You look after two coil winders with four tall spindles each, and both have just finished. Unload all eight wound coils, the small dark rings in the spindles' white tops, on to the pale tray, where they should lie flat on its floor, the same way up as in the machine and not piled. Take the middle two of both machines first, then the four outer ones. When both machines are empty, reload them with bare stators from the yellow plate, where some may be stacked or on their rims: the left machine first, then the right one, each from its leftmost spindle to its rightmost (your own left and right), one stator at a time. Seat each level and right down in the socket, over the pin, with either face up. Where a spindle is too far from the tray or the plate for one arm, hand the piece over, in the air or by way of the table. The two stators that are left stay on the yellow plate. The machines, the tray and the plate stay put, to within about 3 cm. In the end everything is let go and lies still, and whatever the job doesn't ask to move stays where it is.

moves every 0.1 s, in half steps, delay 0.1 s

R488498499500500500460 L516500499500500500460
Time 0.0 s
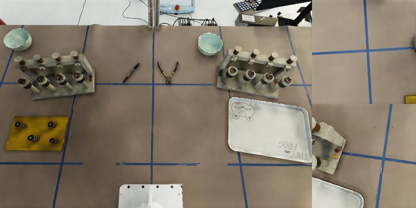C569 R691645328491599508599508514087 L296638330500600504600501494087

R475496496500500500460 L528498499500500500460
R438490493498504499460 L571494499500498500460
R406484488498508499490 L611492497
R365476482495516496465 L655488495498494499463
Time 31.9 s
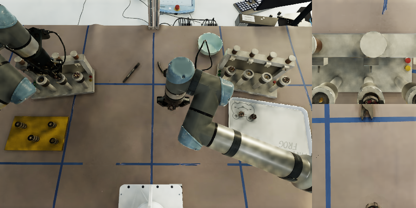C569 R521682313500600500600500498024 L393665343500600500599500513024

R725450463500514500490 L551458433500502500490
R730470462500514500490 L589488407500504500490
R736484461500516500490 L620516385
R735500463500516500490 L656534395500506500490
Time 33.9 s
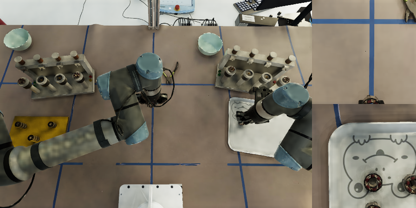C569 R603696300500600500598500482032 L499684316500600500600500500024

L580580491
L545570494
L522560497
L511544499
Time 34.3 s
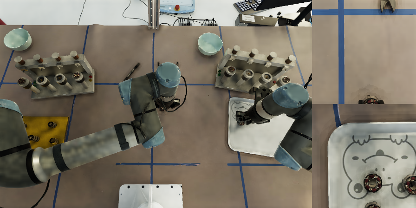C569 R603696300500600500598500482039 L511694315500600500600500500024

L504532501
L504520501500502500515
L502510501500502500515
L502504501500500500515
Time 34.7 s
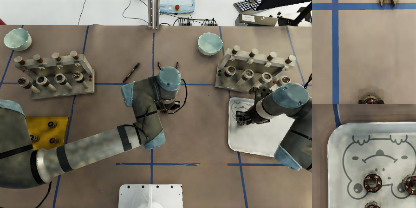C569 R603697300500600500598500482039 L511698315499600500600501500024

L502500501501500498515
L502498501501500498514
hold
hold
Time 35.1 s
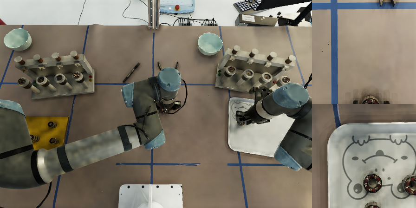C569 R603696300500600500598500482039 L512699315500600500600500500039

hold
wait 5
R500486500 L500488500
R500472500 L500474500
R481446498 L483452502
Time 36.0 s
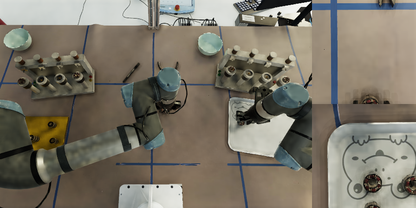C569 R603696300500600500598500482039 L512698315500600500600500499039

R464426495 L465432506
R414420487500498500500 L417420512
R369420483500494500500 L377414516
R326432480500492500500 L339416520500496500500
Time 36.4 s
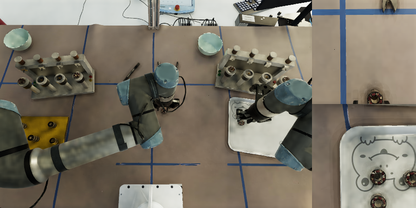C569 R598689300500600500598500482039 L508692315500600500600500499039

R299446480500490500500 L312422522
R283458485500488500500 L296430523
R274468493500486500500 L288436524500494500500
R271478504500486500500 L283440523500494500500
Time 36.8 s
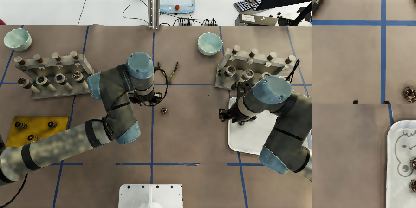C569 R576682298500600500599500486039 L487682318500600500600500500039

R268486514500484500500 L281444524500494500500
R268496527500486500500 L279448522500494500500
R268502537500486500500 L279450522500492500500
R274512546500486500500 L279452522500492500500
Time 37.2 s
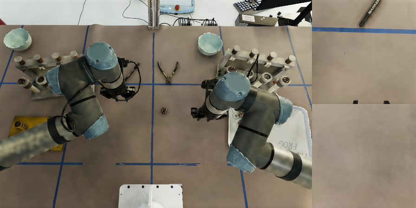C569 R548680300500600500600500492039 L461676320500600500600500503039

R280520554500488500500 L279454522500492500500
R311536550500490500500 L279458522500492500500
R342548543500492500500 L279460522500494500500
R387552529 L278462524500494500500
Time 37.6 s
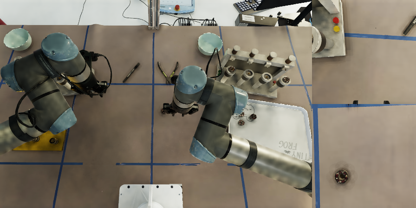C569 R523682306500600500600500497039 L434671323500600500600500506039

R424554520 L278464524500494500500
R456540512 L278466524500494500500
R476528505 L278468524500494500500
R488516503 L278472524500494500500
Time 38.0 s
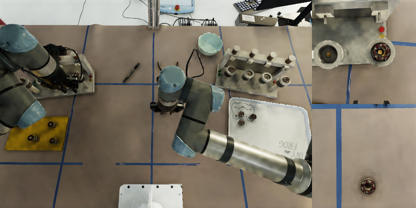C569 R512688309500600500600500499039 L407667326500600500600500509039

R493510500 L276474523
R496506499 L282476522500494500500
R497504498 L285478522
L309482520
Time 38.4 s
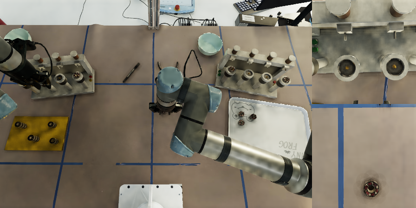C569 R511689309500600500600500499039 L381664329500600500599500511039

L334484517
L372488513
L402490510
L436494509
